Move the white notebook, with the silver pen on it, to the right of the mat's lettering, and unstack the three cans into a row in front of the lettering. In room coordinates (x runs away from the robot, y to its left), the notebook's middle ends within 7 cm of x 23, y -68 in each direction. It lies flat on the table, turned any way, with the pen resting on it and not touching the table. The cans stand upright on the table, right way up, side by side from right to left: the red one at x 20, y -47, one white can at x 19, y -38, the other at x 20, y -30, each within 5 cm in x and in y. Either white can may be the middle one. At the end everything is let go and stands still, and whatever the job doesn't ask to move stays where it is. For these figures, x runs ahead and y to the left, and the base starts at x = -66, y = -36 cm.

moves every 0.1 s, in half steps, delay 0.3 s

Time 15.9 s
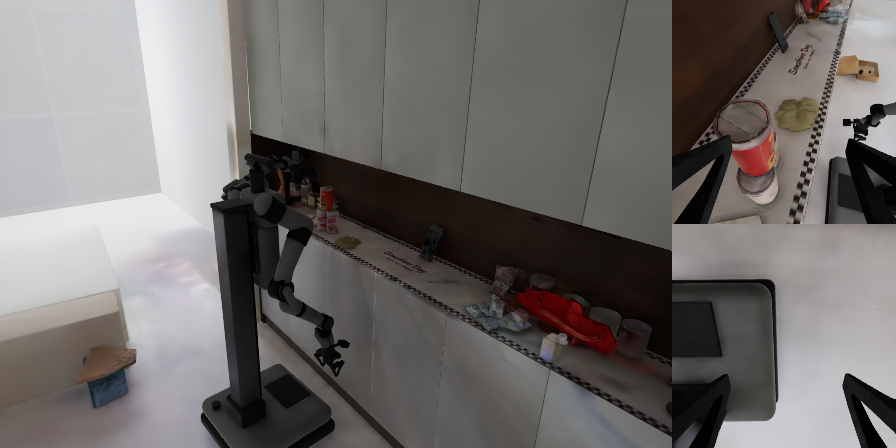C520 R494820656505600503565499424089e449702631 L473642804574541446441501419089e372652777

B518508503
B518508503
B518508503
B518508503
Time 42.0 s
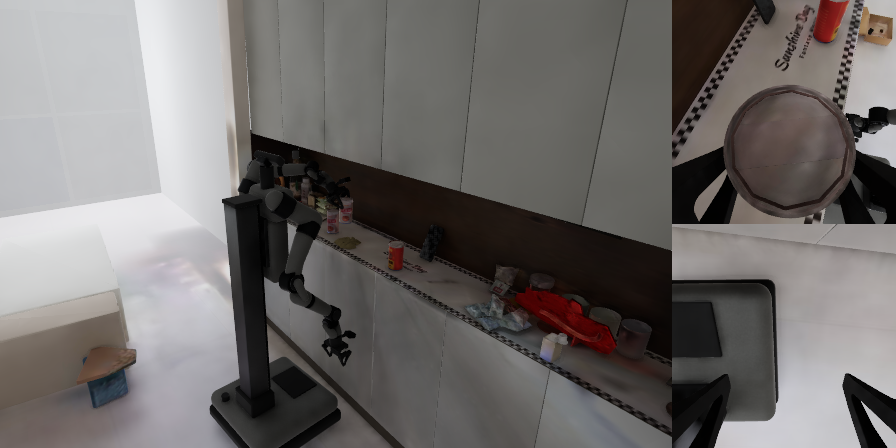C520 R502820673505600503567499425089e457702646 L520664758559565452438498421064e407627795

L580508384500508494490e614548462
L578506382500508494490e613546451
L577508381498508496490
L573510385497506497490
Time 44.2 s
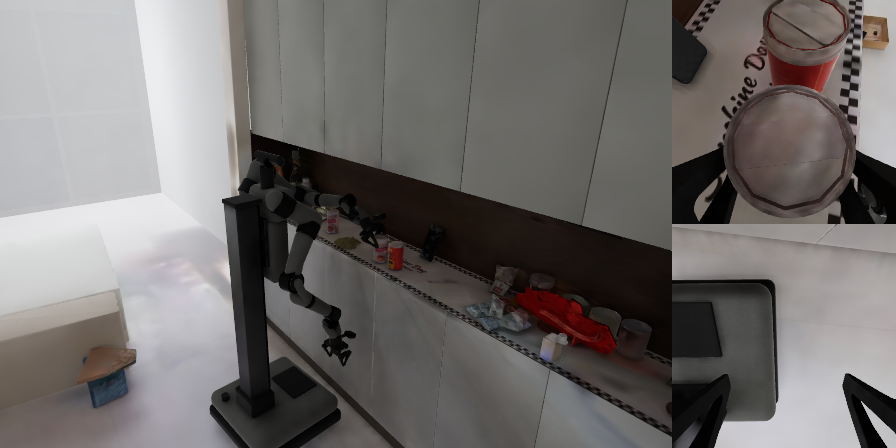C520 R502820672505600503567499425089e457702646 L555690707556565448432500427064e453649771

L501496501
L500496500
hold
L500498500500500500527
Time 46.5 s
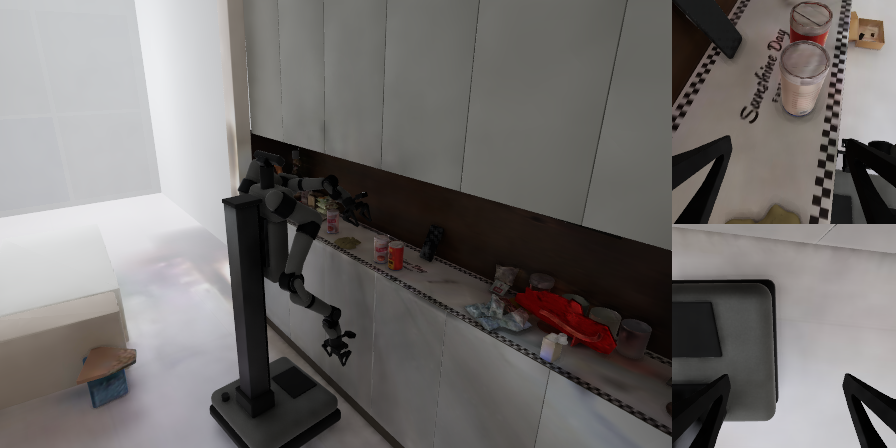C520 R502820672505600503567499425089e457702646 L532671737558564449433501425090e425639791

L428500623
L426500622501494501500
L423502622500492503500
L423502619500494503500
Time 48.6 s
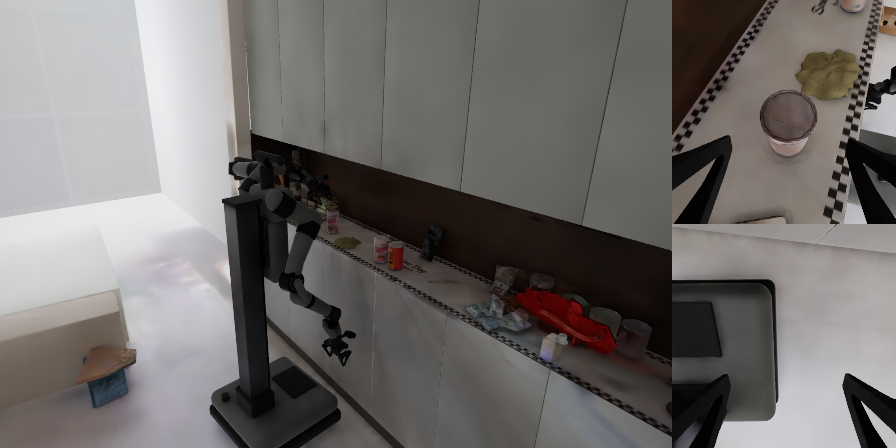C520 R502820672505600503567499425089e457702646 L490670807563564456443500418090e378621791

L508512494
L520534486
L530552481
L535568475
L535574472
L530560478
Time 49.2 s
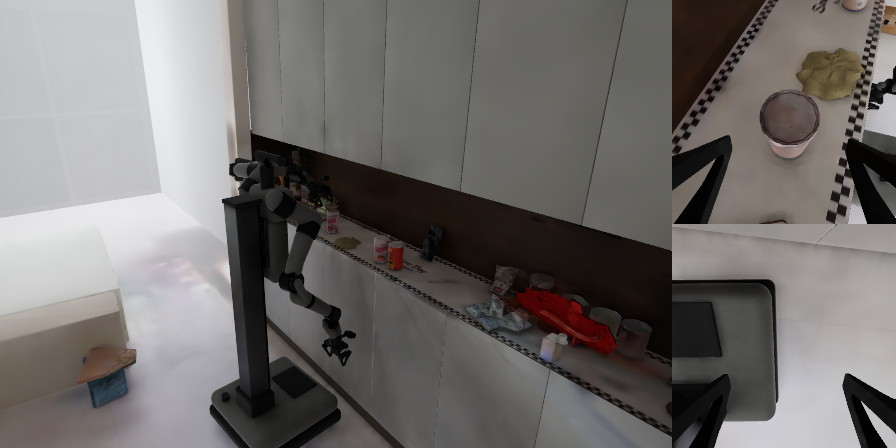C520 R502820672505600503567499425089e457702646 L493675806563563456442501418090e380624792

L524548482
L516534491
L514528491
L507516495
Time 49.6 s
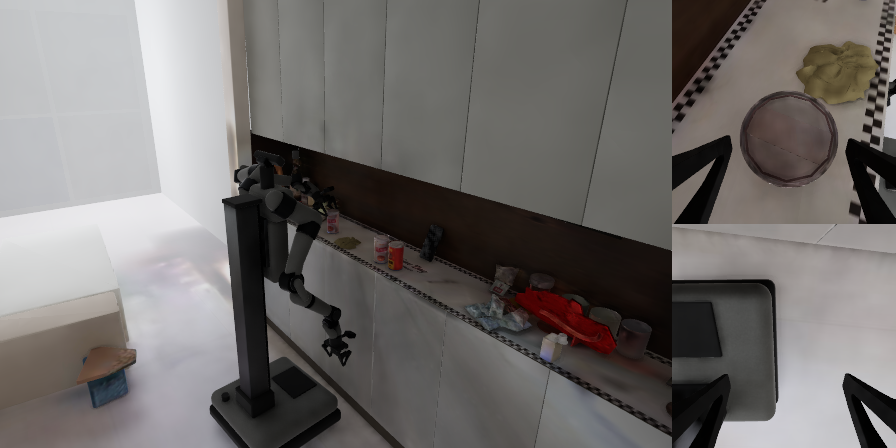C520 R502820672505600503567499425089e457702646 L499686802563563455442501419090e384632794

L504508498
L500506500
L500506500
L500506500
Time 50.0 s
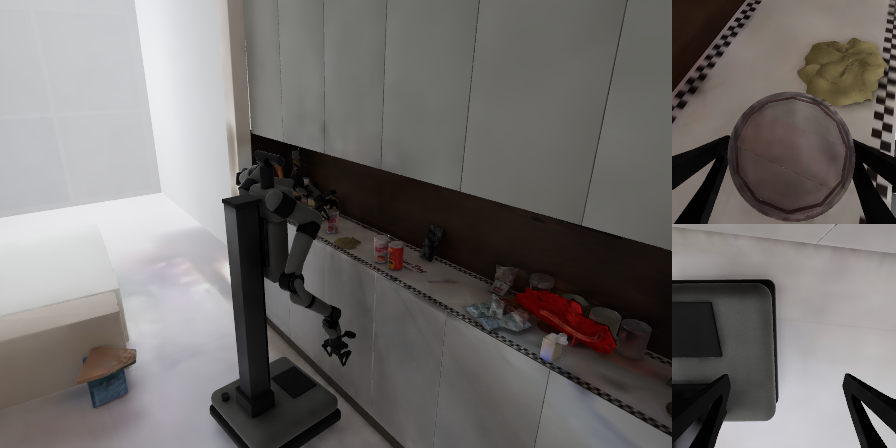C520 R502820672505600503567499425089e457702646 L500689800563563455442500419090e386635794

L500504500
hold
hold
hold
hold
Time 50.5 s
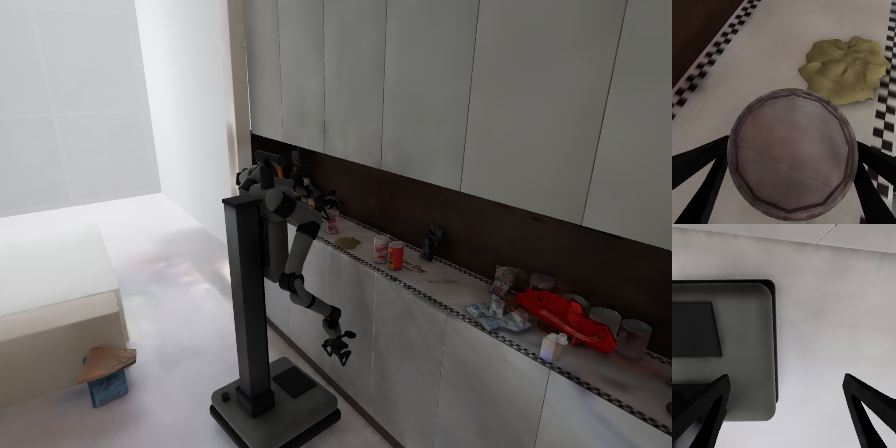C520 R502820672505600503567499425089e457702646 L500690801563564456443500418090e386635794

hold
L500498500500500500460
L500500500500500500460
L500498500500500500460
L500498500500500500460
L500498500500500500460
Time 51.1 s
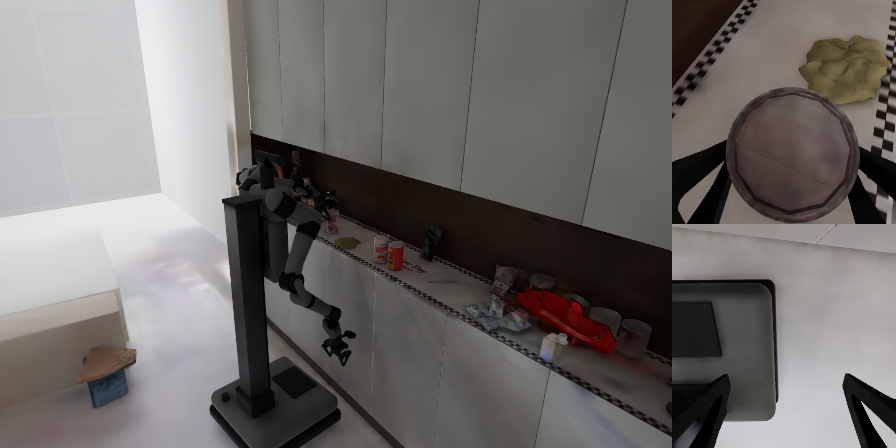C520 R502820672505600503567499425089e457702646 L500690800563564456443500418064e386635794

L500498500500500500460
L500488500
L500476500
L501448499
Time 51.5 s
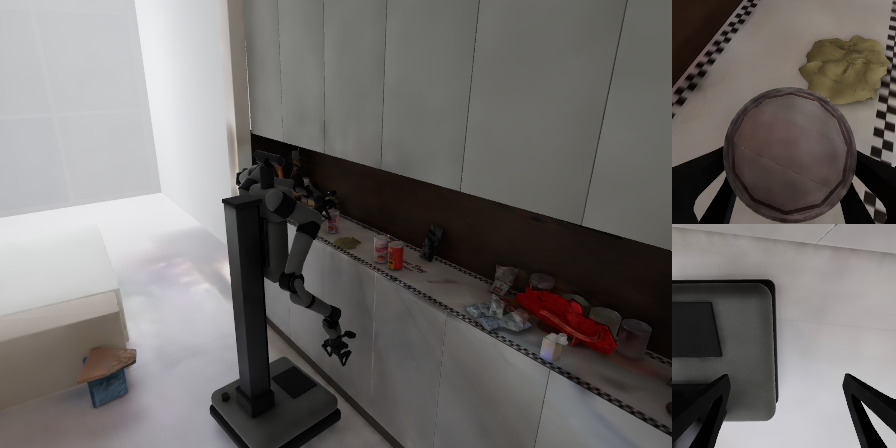C520 R502820672505600503567499425089e457702646 L500690800563564456443500418064e386634794

L505418491
L530398460503504494490
L551394430503508494490
L569430398503510494490
L577462381501510493490
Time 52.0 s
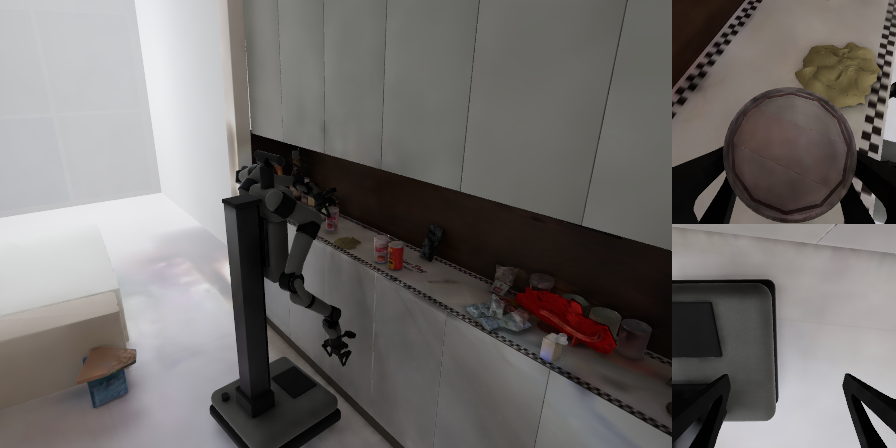C520 R502820673505600503567499425089e457702646 L500681798562565456444498417064e387632794

L578484371498510496490
L577486375498510496490
L582476378501512493490e596548497
L582476378501512493490e604548488
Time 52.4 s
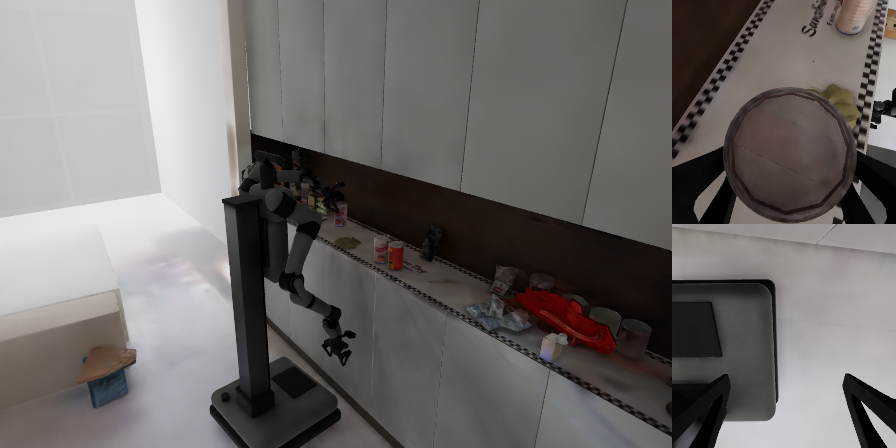C520 R502820673505600503567499425089e457702646 L513676778560566454441497419064e397634795

L579482375500510494490
L578484377498508496490
L577482381500508494490
L579476385500510492490
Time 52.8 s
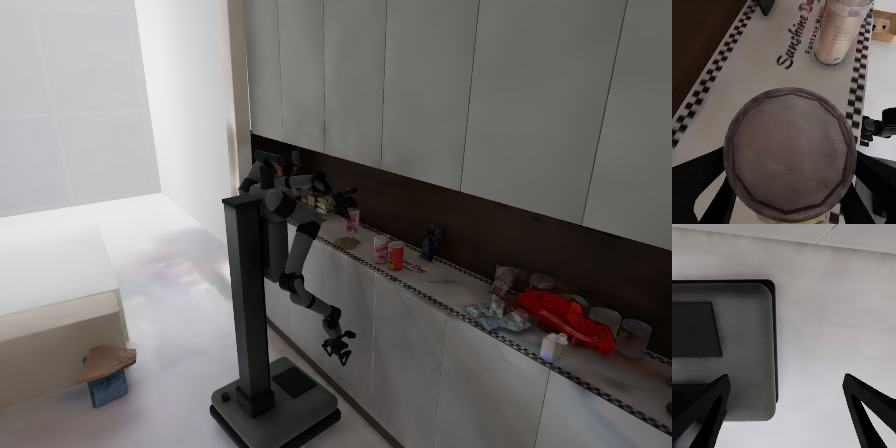C520 R502820673505600503567499425089e457702646 L528676754557565451436498423064e416643793

L561500404500508494490
L548522425498504496490
L529538456
L520538475
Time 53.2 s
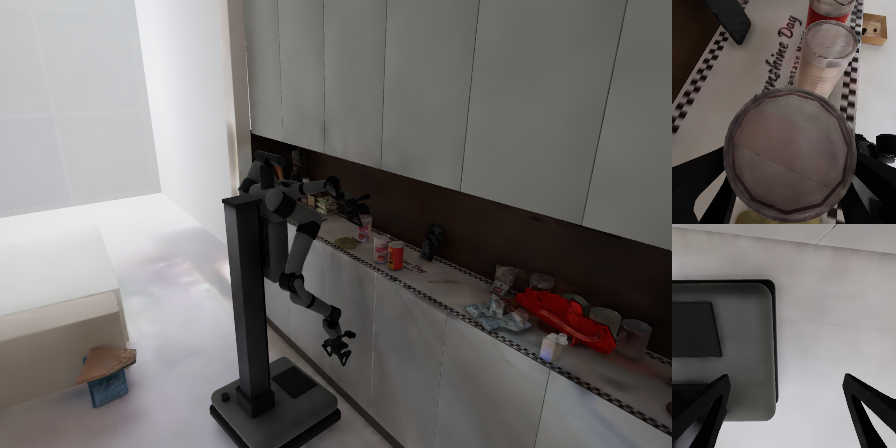C520 R502820673505600503567499425089e457702646 L541677733555565448432499426064e433649787

L512530487
L511518491
L511506494498502493490
L508508494
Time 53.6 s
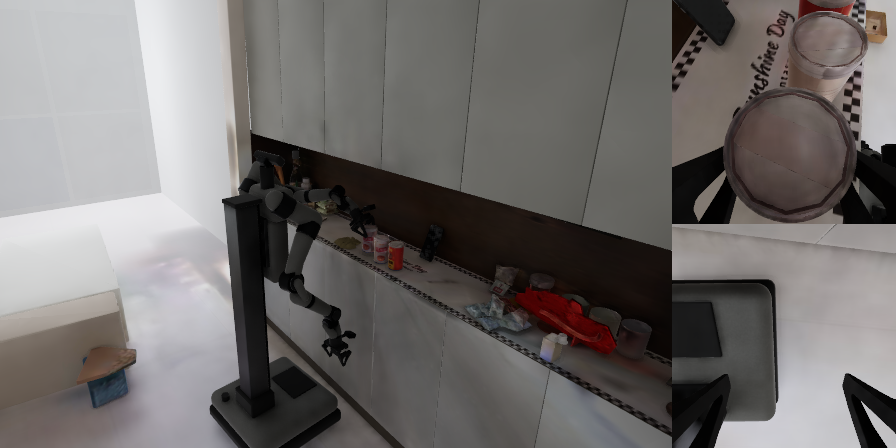C520 R502820672505600503567499425089e457702646 L544689728554566448432498426064e438653783

L507502495
L504498498
L503496500
L501498499
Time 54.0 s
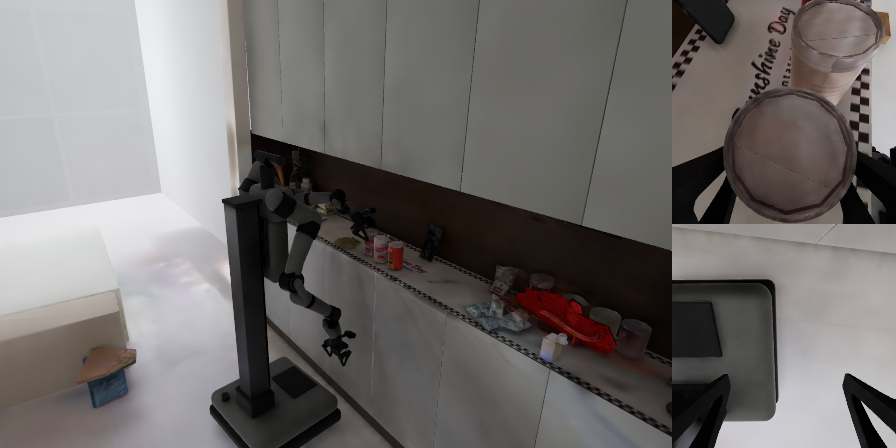C520 R502820672505600503567499425089e457702646 L545690727556565448432501427064e438654782

L501496499
L501496499
L501496499
hold
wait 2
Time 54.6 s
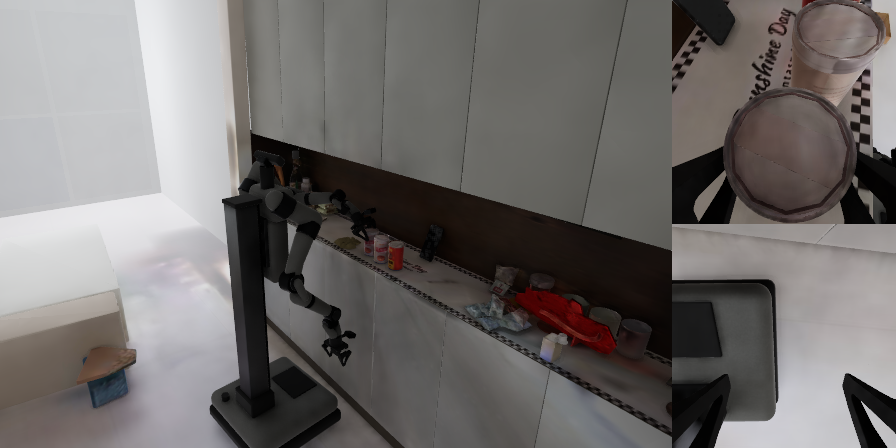C520 R502820672505600503567499425089e457702646 L545690727556564448432501427064e438654782

hold
L501498499500500500527
L501498499500500500527
L500498500500500500524
L499500501501500501506
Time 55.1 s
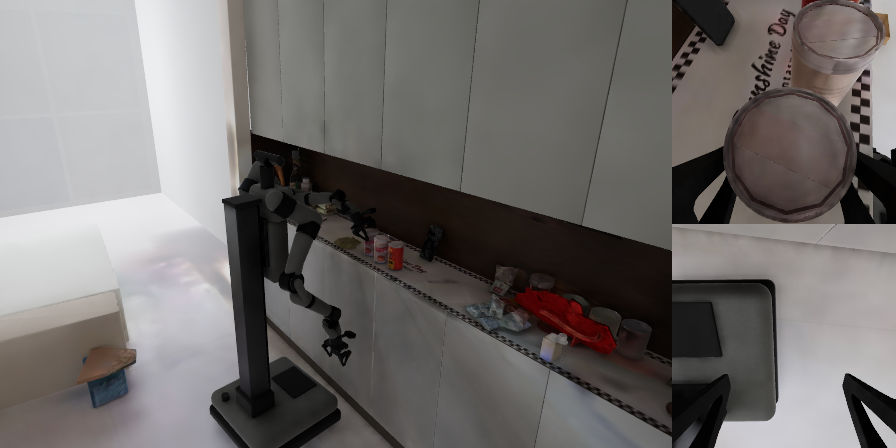C520 R502820672505600503567499425089e457702646 L545690727556564448432501427065e438655782

hold
hold
hold
L495492506
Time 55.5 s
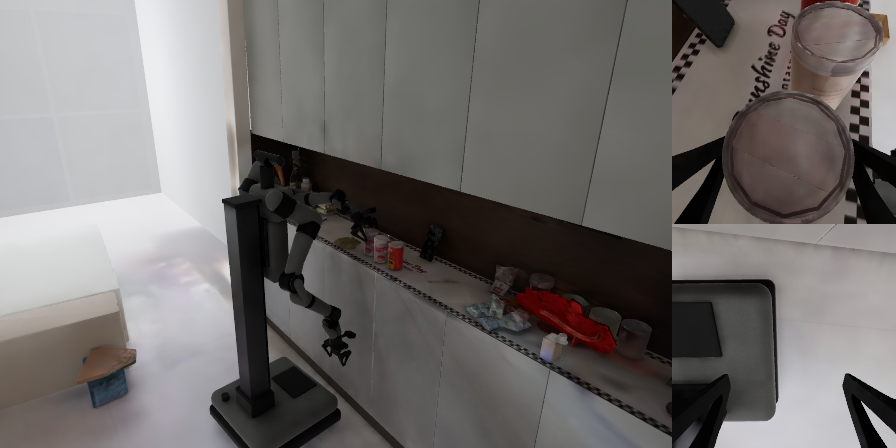C520 R502820672505600503567499425089e457702646 L546690727556564448432501427090e437654783

L489484509
L474464523
L464442537
L453434562
L441438576
L443462585506492511500
L448482588511484521500
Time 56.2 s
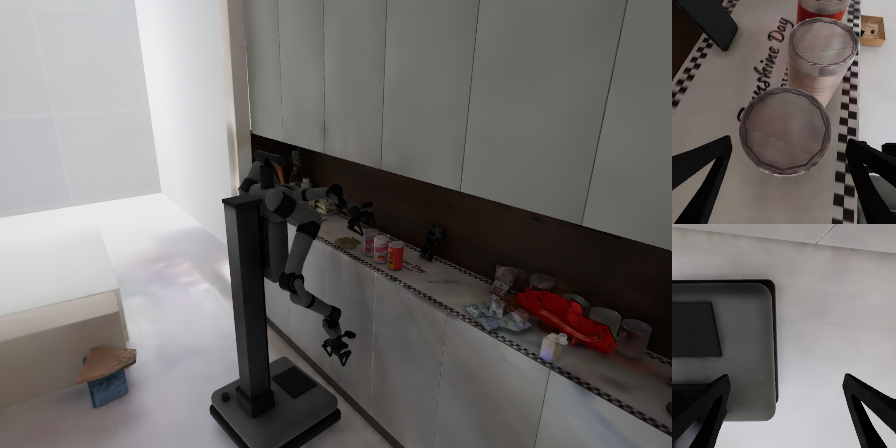C520 R502820672505600503567499425089e457702646 L539680732556563447431500428090e432650787

L448500598513482528500
L447506614514480529500
L442514631515478532500
L441518635515476532500
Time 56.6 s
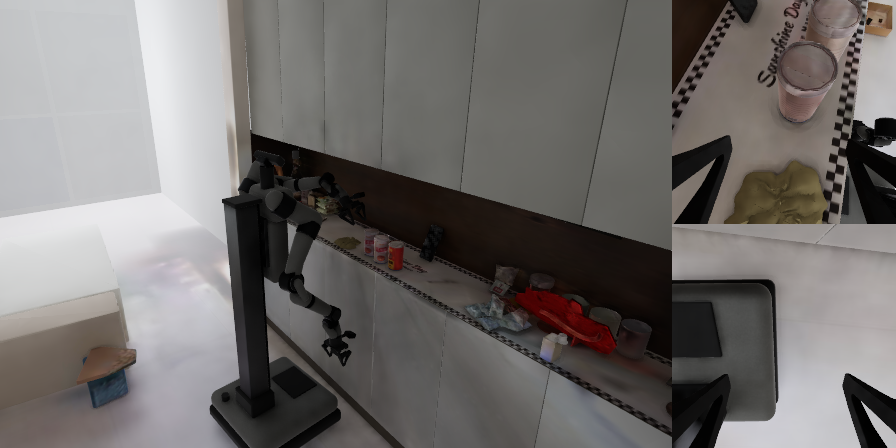C520 R502820672505600503567499425089e457702646 L529676749552572454437496422090e422641792

L441514635516476533500e473450506
L443514634516478533500
L442514628515478532500
L441514629516478530500
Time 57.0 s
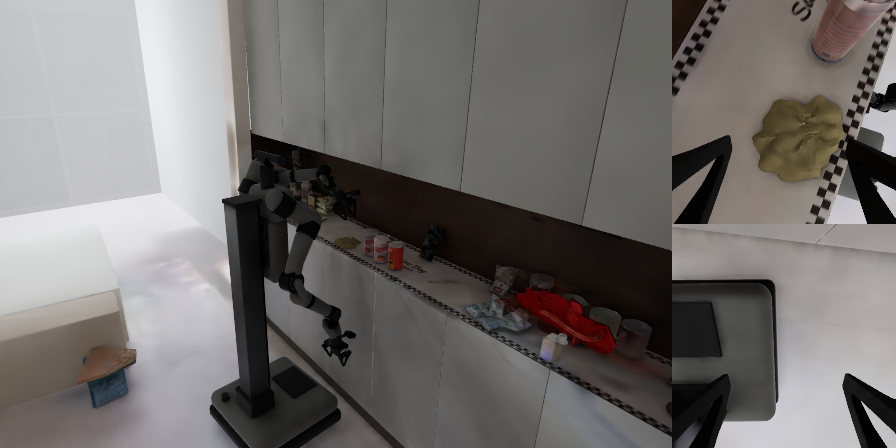C520 R502820672505600503567499425089e457702646 L517679775540586469451491414090e417631794

L441512632516478530500
L441512629515478532500
L444508627516478530500
L450506619516480530500
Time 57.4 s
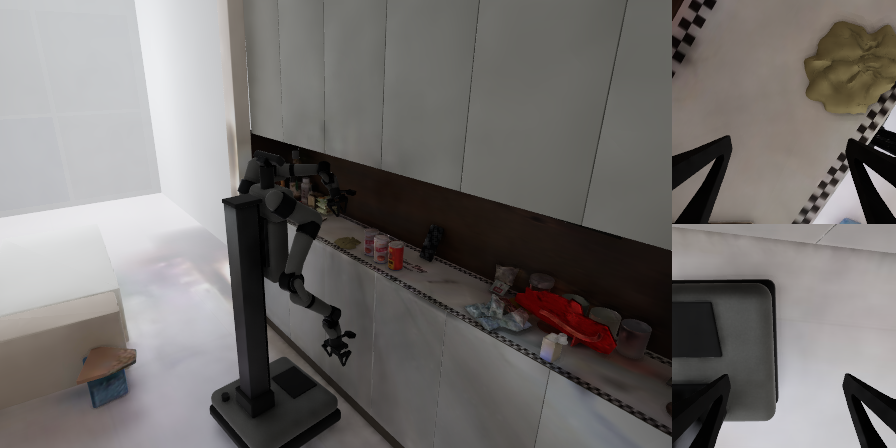C520 R502820672505600503567499425089e457702646 L505684800523596482466490407090e416622793

L454506615514482529500
L457508612513484528500
L464506591511486523500
L473506572510490519500
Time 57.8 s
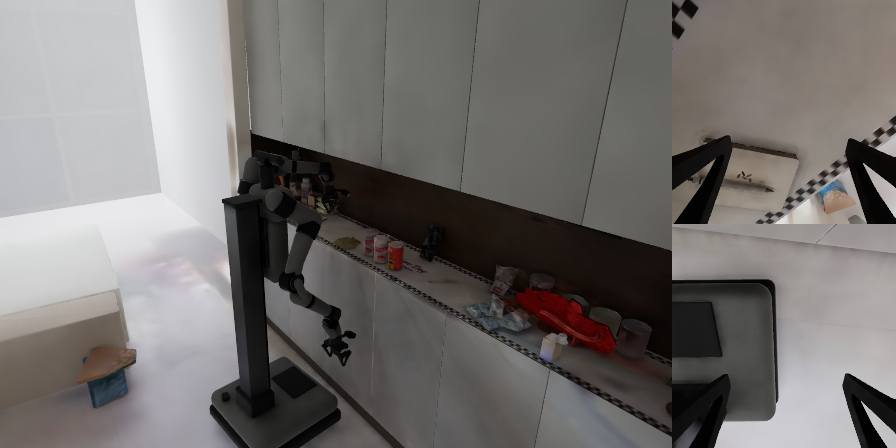C520 R502820672505600503567499425089e457702646 L492688827502600494484495401090e422616790

L488504543506496511500
L494502524503498508500
L499502510
L504500501
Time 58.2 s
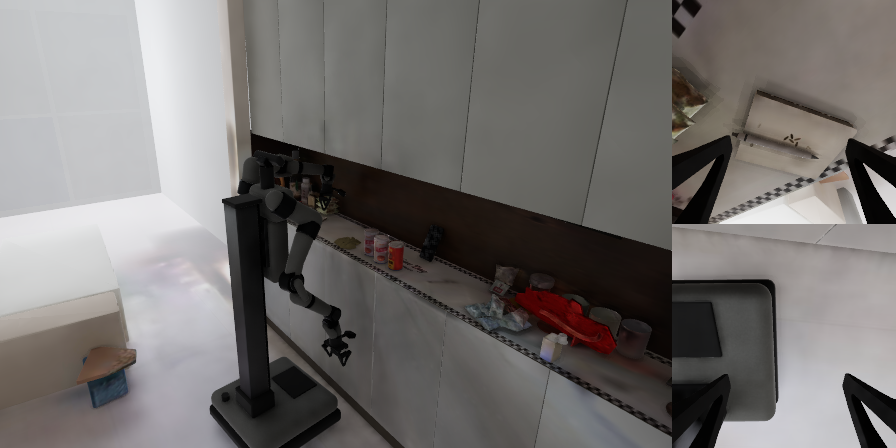C520 R502820672505600503567499425089e457702646 L484689844488599501494500400090e431616787

L504498498
L503496500
hold
hold
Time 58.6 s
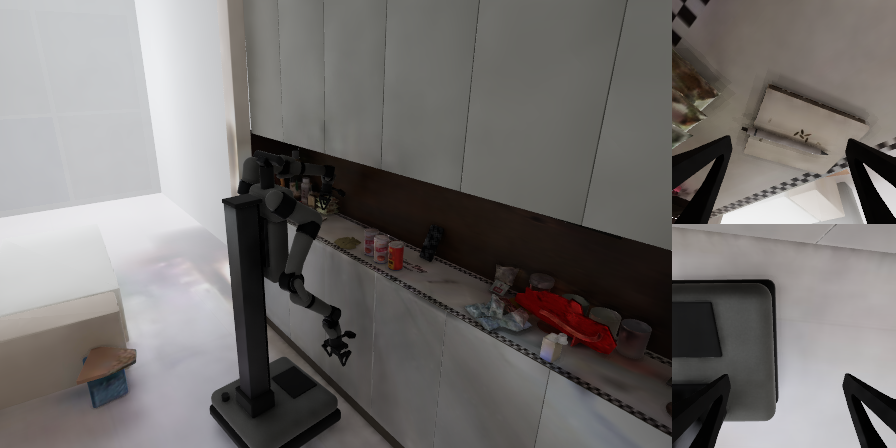C520 R502820672505600503567499425089e457702646 L484689845486599501494500400090e434617786

L504504498501504499500
L507510495500506500500
L512524492500516500500
L515540489500522500500
L514556491501518499500
L508564494500512500500
L501554499
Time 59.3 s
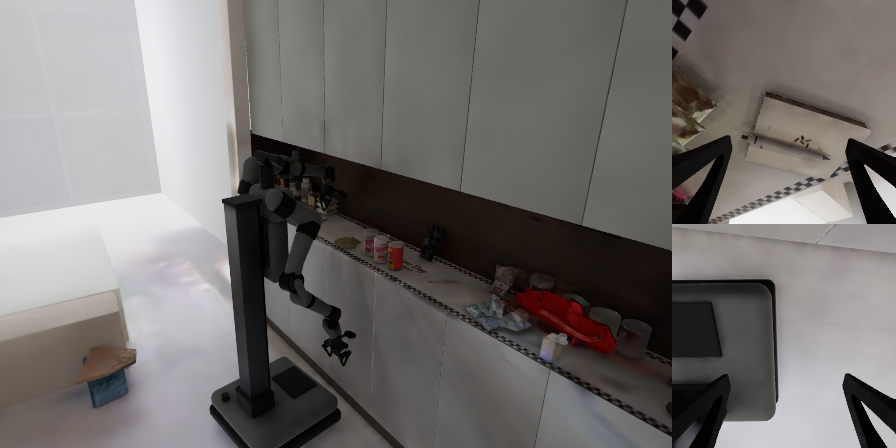C520 R502820672505600503567499425089e457702646 L488693844487599502484500401090e434619786

L501536501
L503514503
L503504503
L503498505
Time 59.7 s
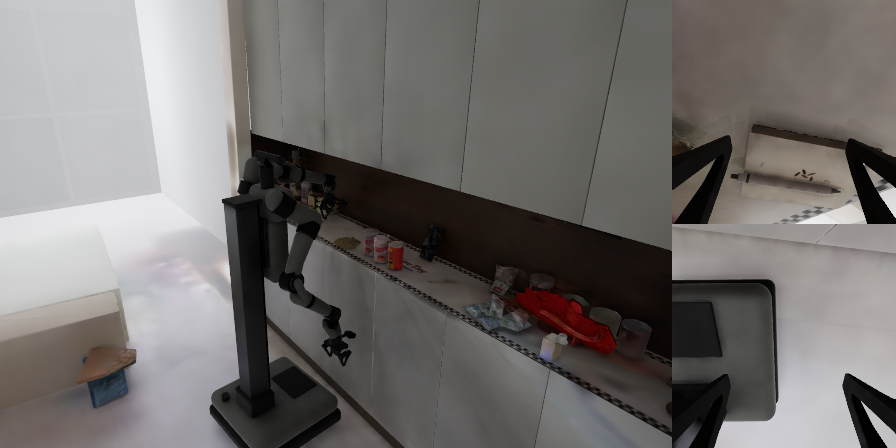C520 R502820672505600503567499425089e457702646 L487704843486599502479499402090e434624787

L503496505
L503496503
L503498503
hold
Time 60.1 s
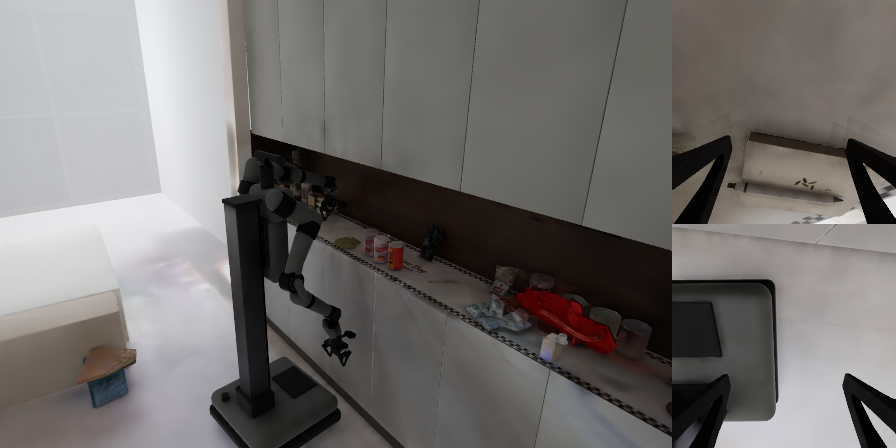C520 R502820672505600503567499425089e457702646 L487705843486599502479499402090e434625787

hold
hold
hold
L500504500
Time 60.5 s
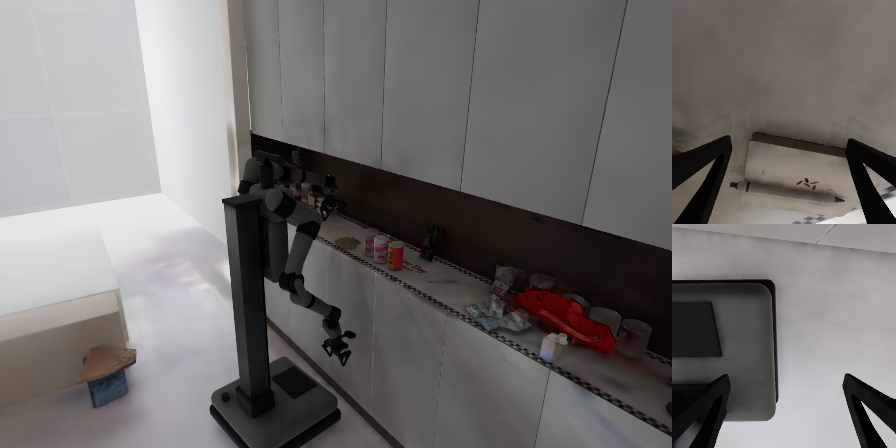C520 R502820672505600503567499425089e457702646 L488705843486599503479500402090e434625787

L500510500
L500508500
L499510499
L497510500
L497510500
L497510500
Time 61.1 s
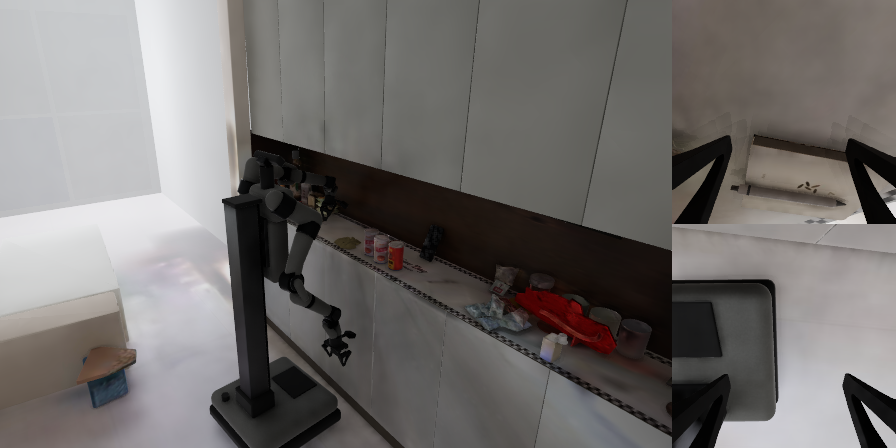C520 R502820672505600503567499425089e457702646 L488705843487599503479500402090e435625787

L499508501
L499508501
L499508501
L497510500
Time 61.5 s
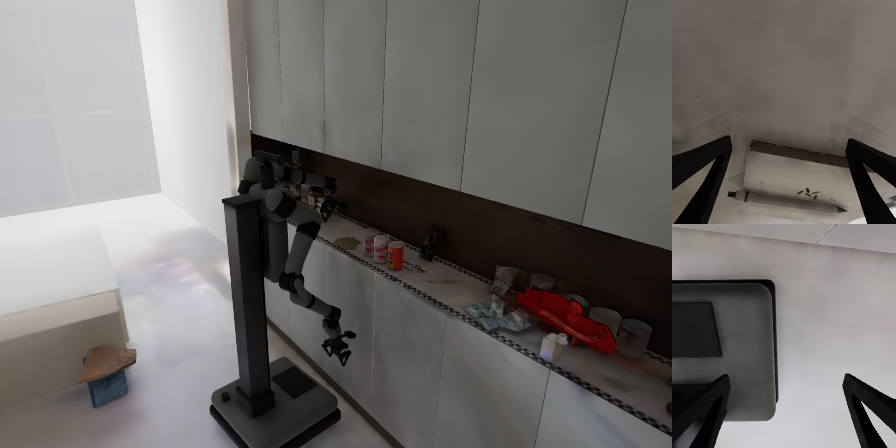C520 R502820672505600503567499425089e457702646 L488707843487599503479500402090e435626787

L497510500
L497510500
L499508501
L499508501
